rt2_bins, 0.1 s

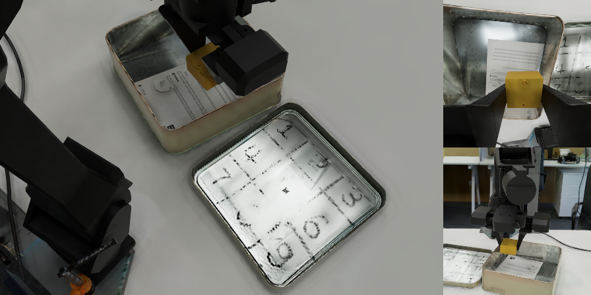R 227 31 87, -3 -1 -100, -23 -97 2, 35. Camera -19 -194 526, 35 29 -89, 65 -76 0

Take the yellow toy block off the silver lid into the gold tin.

0 130 134 118 128 128 128 255
